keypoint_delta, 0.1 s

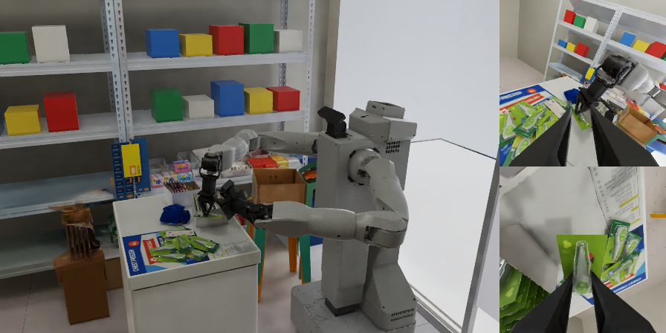R -178 801 1641, -10 98 -18, -14 -19 -97, 29. L -114 674 1511, -70 -1 71, 66 -40 64, 29. Base. Camera 904, 0 34 94, 100 0 0

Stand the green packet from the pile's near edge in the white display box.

R503471507492492453498500511 L500500500503498503497502497 B500500500
